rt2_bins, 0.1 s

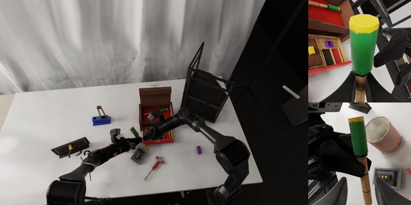R 269 37 205, -10 80 -59, 72 -35 -60, 35. L 266 80 177, 44 -84 -33, -38 -50 78, 14. Camera -121 25 1057, 56 -4 -82, -9 -100 -1

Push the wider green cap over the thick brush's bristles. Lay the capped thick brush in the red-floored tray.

0 129 121 122 120 132 123 161 140 130 129 130 129 138 255
